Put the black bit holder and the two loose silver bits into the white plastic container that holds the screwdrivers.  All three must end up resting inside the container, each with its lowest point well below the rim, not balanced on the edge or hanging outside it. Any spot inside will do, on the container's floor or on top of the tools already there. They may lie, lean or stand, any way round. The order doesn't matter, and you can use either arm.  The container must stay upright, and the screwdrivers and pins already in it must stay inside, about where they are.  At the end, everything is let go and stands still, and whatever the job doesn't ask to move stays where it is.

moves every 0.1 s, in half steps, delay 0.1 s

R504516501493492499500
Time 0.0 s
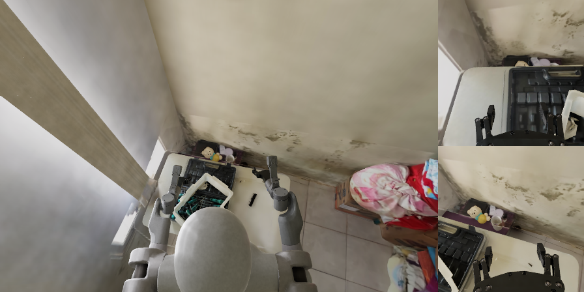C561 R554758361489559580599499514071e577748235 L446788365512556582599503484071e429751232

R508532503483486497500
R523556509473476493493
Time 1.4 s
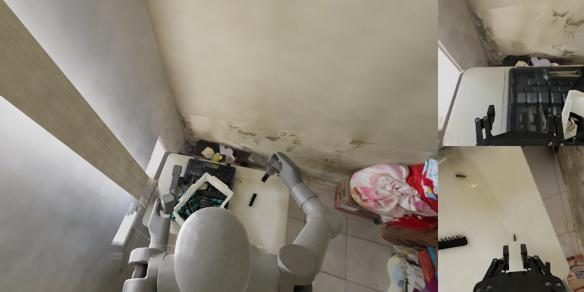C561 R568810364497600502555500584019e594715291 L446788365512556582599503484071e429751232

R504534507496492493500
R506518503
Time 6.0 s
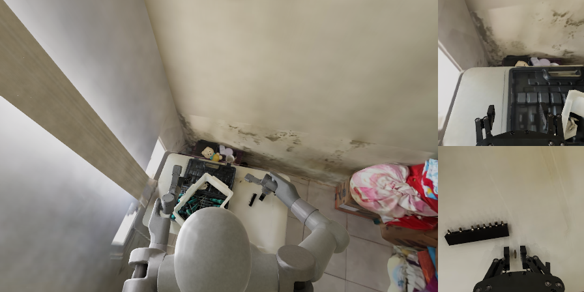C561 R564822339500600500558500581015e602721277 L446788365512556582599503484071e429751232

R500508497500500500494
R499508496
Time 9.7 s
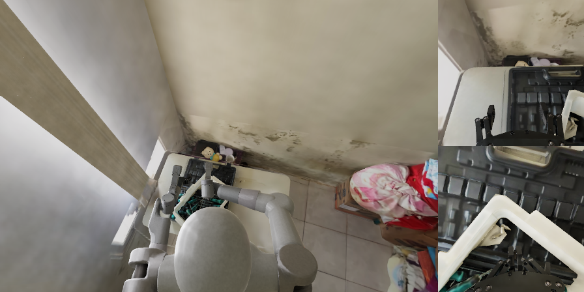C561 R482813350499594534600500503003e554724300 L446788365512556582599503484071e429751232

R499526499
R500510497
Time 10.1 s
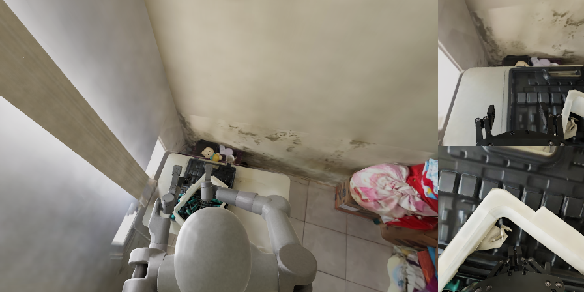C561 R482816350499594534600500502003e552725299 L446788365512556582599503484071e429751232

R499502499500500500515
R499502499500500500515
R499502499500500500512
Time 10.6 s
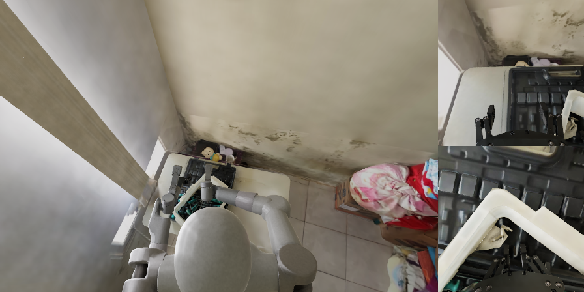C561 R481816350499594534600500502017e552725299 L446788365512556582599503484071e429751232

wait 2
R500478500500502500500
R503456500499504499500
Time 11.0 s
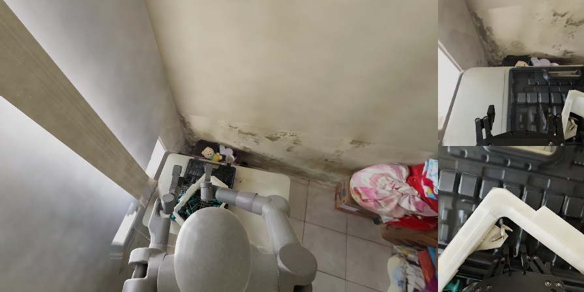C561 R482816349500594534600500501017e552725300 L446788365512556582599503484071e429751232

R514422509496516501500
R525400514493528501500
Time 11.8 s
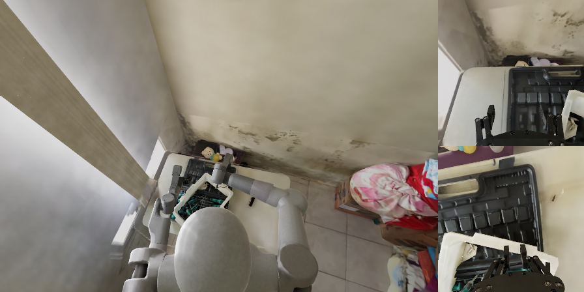C561 R510798359509598520590500457017e570717303 L446788365512556582599503484071e429751232

R600552530492536506500
R598558527492536506500
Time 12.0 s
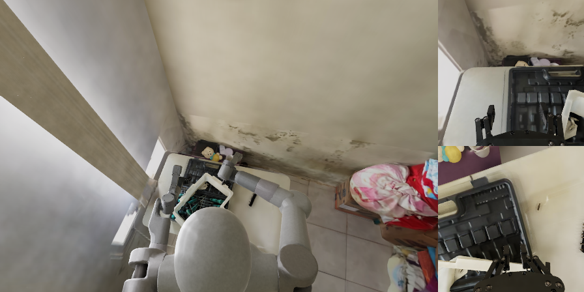C561 R517802361509598517586501449017e572717302 L446788365512556582599503484071e429751232

R583560521493532504500e507532476
R568558520493528504500e494534477
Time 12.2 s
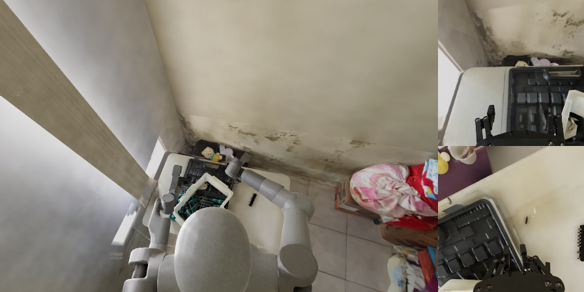C561 R527807365510598514580500439017e573720300 L446788365512556582599503484071e429751232

R538550504493518504500
R520536503499508501500
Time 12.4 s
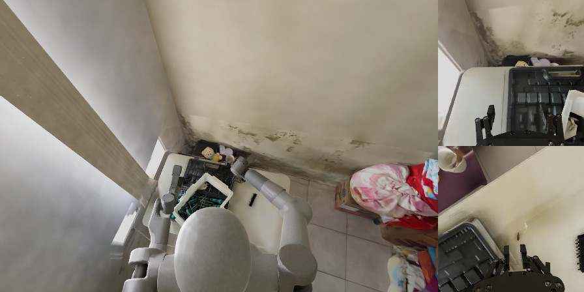C561 R531813365510599511575500433017e572722298 L446788365512556582599503484071e429751232

R504516501
R501504499
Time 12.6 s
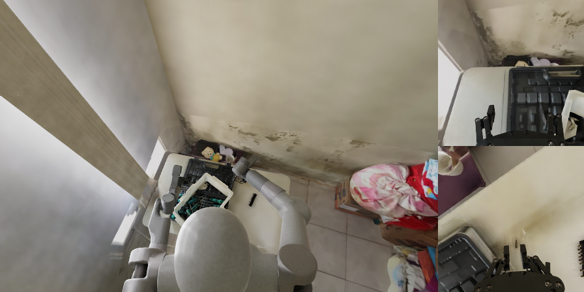C561 R532815365509599511574500433017e572723298 L446788365512556582599503484071e429751232

hold
hold
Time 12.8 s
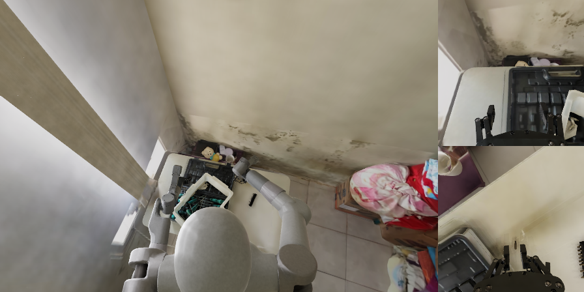C561 R532816365509599511574500433017e572723298 L446788365512556582599503484071e429751232

R500504497
R501510496
R501514496
R501516496
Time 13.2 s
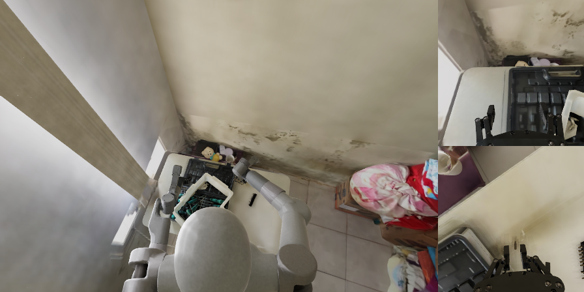C561 R532817365509599511574501433017e572724297 L446788365512556582599503484071e429751232

R500516497e487516490
R501514499e487518490
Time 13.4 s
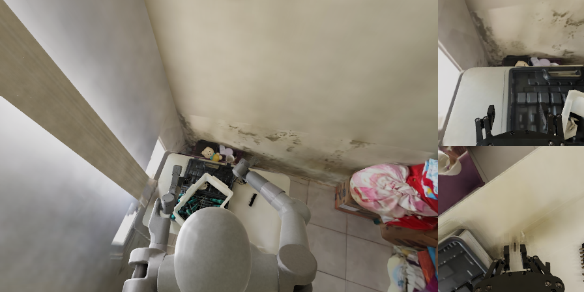C561 R532819365510599511574500433017e571725296 L446788365512556582599503484071e429751232

R499514496
R500512497
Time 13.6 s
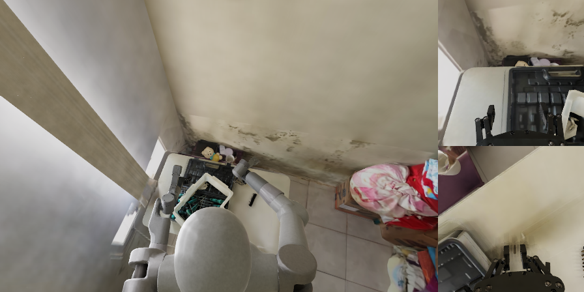C561 R532820365509599511574500433017e570726296 L446788365512556582599503484071e429751232

R500510500
R500510500
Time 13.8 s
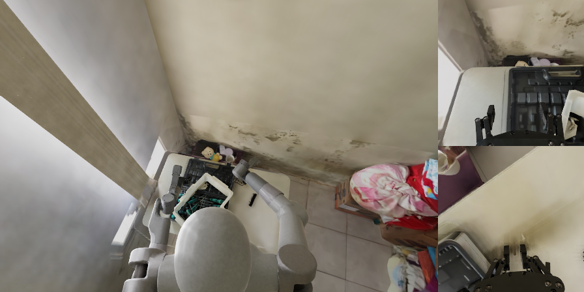C561 R532821365509599511574500433017e569726296 L446788365512556582599503484071e429751232

R500510500
R501510499
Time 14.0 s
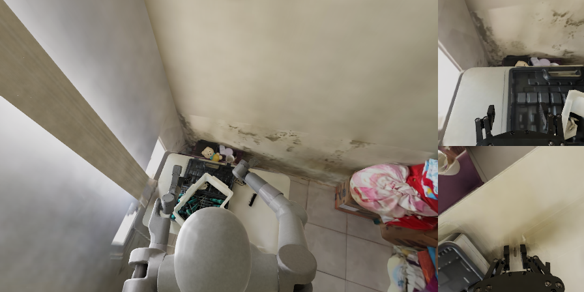C561 R532821365509599511574501433017e569726296 L446788365512556582599503484071e429751232

R500500500
hold
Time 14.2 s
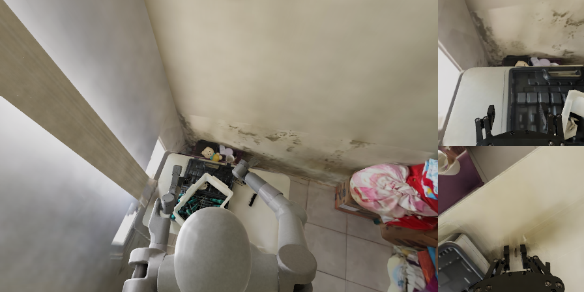C561 R532821365509599511574500433017e569726296 L446788365512556582599503484071e429751232

R500498500
hold
R500502500
R500504500
R500504500500500500496
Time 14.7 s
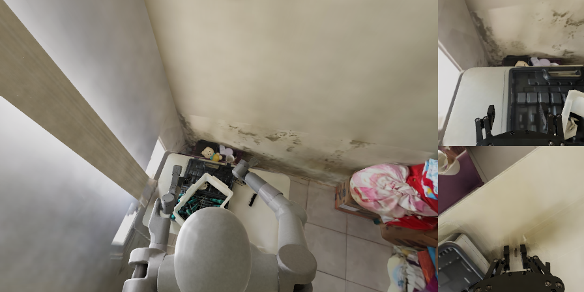C561 R532821365509599511574500433017e569726296 L446788365512556582599503484071e429751232

R501506499
R501506499500500500492
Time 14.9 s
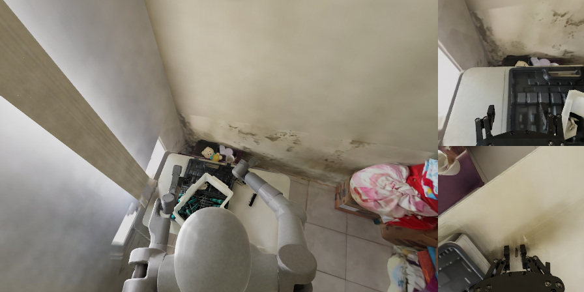C561 R532821365509599511574500433014e568726296 L446788365512556582599503484071e429751232

R501506499500500500494
R500506497500500500489
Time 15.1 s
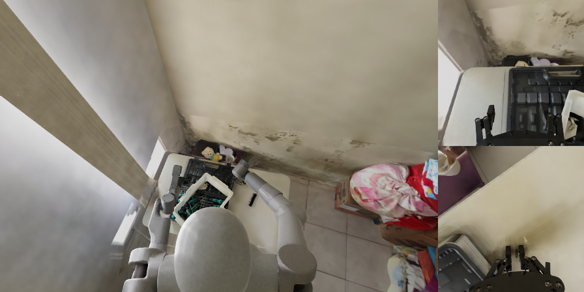C561 R532822365509599511574501433006e568727296 L446788365512556582599503484071e429751232

R500506497500500500492
R500504497
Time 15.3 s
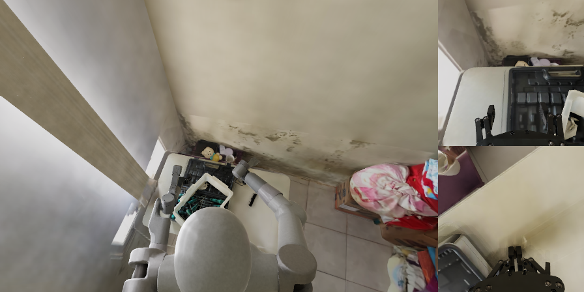C561 R532822365509599511574501433003e568727296 L446788365512556582599503484071e429751232

R500504497
R500488497
R500472497
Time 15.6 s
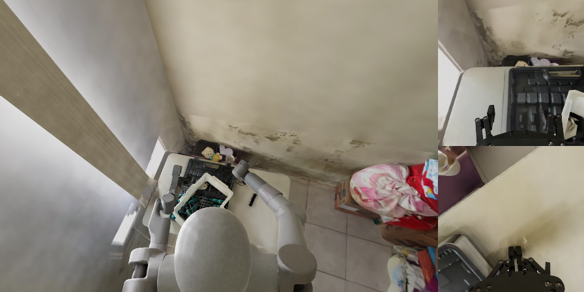C561 R532821364510599511574500433003e569726296 L446788365512556582599503484071e429751232

R501436501e525496494
R501406507e534490497
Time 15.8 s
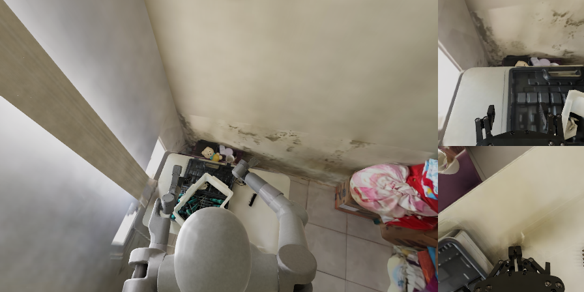C561 R532816364510599510574499433003e571726296 L446788365512556582599503484071e429751232

R497438506
R501478507
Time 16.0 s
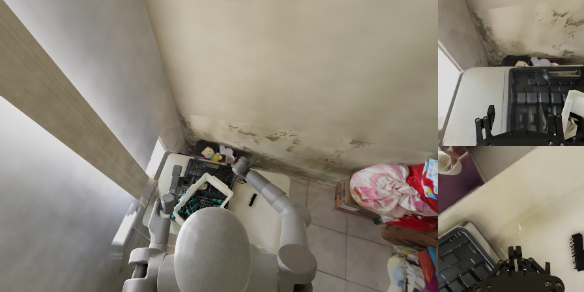C561 R532809364509599511574500433003e574725295 L446788365512556582599503484071e429751232

R503496503
R501496501
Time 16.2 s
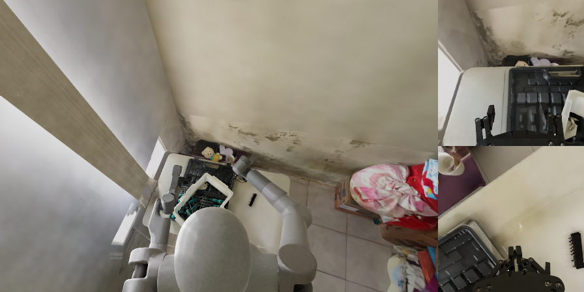C561 R532808365509599511574501433003e574725295 L446788365512556582599503484071e429751232

R501496501
R501498501
R503498503
R503498503
hold
R503498503
R503498503
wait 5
R484482493500496500497
R470466487501494499497
R435450477506480497497
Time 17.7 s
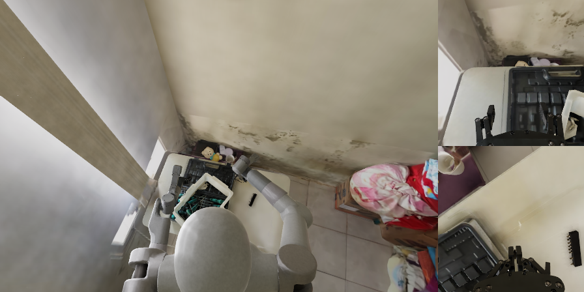C561 R527804362509599512576501435003e575722297 L446788365512556582599503484071e429751232

R417442467507466493497
R402446462510462493497
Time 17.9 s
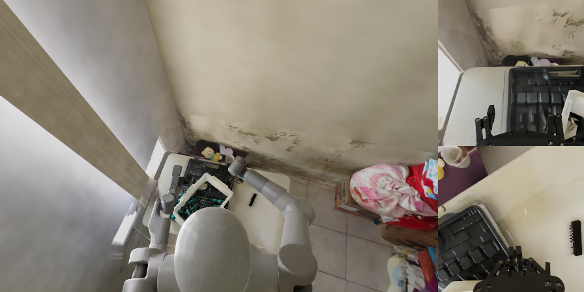C561 R519798359509598515583501445003e575717301 L446788365512556582599503484071e429751232

R398454460513462493497
R388478453511460494497
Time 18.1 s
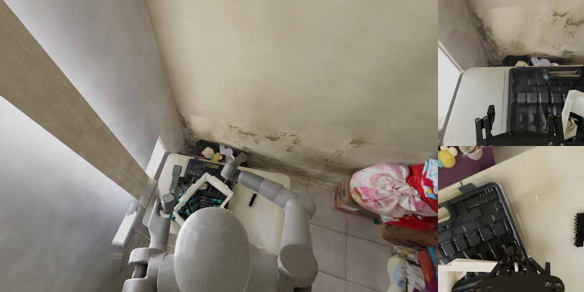C561 R511795356509598519588501453003e572715303 L446788365512556582599503484071e429751232

R387496452511460494497
R398536452510460496497
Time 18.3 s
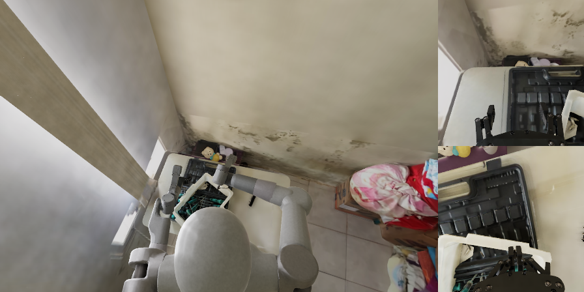C561 R500794352508596525594501466003e567714305 L446788365512556582599503484071e429751232

R410568455508460497497
R445592465507466496497
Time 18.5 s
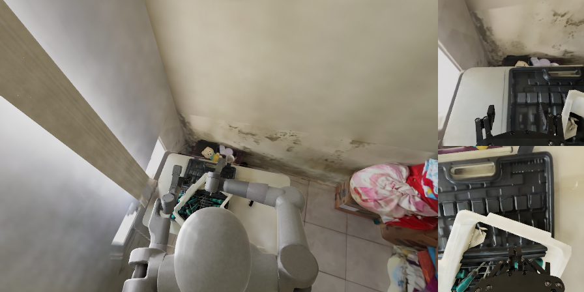C561 R489802348504595531599501483003e560717305 L446788365512556582599503484071e429751232

R469596477506470497497
R492576486503482497497
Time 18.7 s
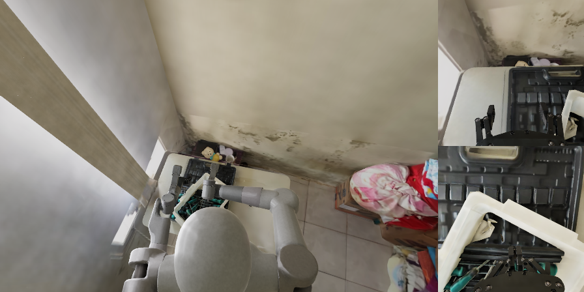C561 R486811347502594534600501493003e557720303 L446788365512556582599503484071e429751232

R499554487500492497497
R497526492
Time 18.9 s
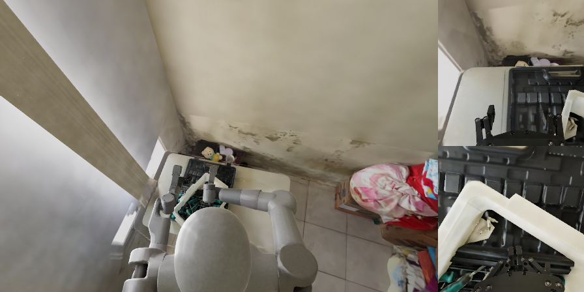C561 R486815346502594534600500495003e556721302 L446788365512556582599503484071e429751232

R497510492
R497504494
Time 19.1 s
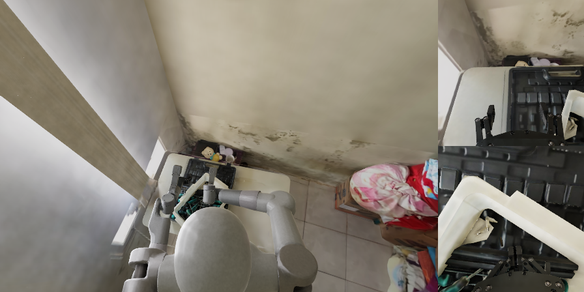C561 R486816346502594534600500495003e556722302 L446788365512556582599503484071e429751232

R497504494
R497504494
R497502494
R497502494
R497504494
R497504494
R497502494
R497502494
R497502494
R497502494
R497502494
R497502494
R499502496
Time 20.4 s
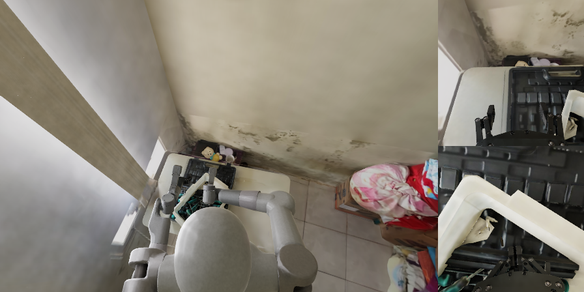C561 R486816346502594534600500495003e556722302 L446788365512556582599503484071e429751232

hold
hold
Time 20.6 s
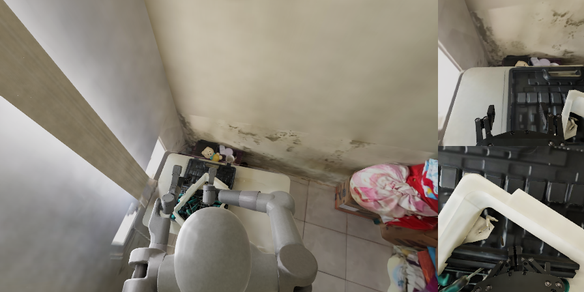C561 R486816346502594534600500495003e556722302 L446788365512556582599503484071e429751232

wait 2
R500500500500500500515
R500500500500500500515
R500500500500500500512
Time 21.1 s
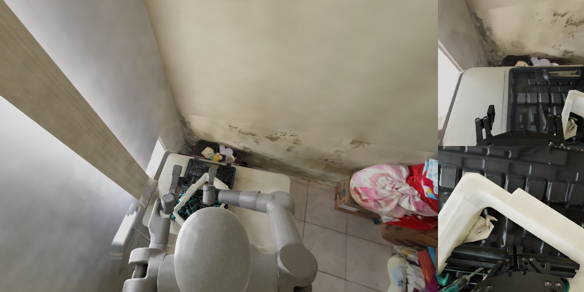C561 R486816346502594534600500495014e556722302 L446788365512556582599503484071e429751232

hold
hold
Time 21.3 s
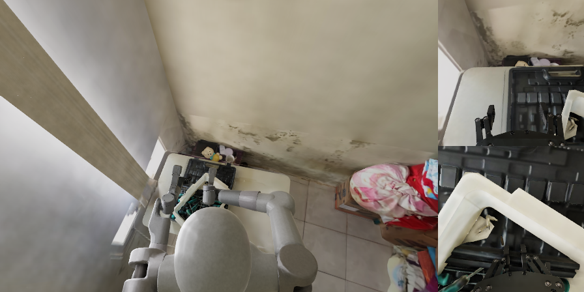C561 R486816346502594534600500495017e556722302 L446788365512556582599503484071e429751232

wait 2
R501478499
R503456500500502500500
